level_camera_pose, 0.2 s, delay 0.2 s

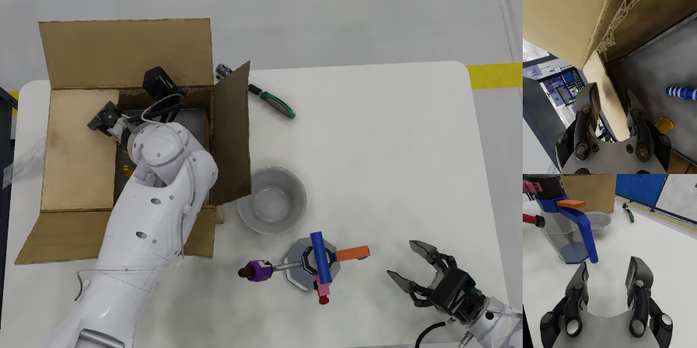R 253 870 64, -76 17 63, 63 -5 77, 62. L -280 819 302, -65 60 47, 47 80 -38, 41. Camera 970, 0 97 25, 100 0 0
R563718266424517563563495577062 L430705325435560547547580462041

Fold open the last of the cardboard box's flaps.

R555717264408510538537493592052 L423684327435560547548580463058
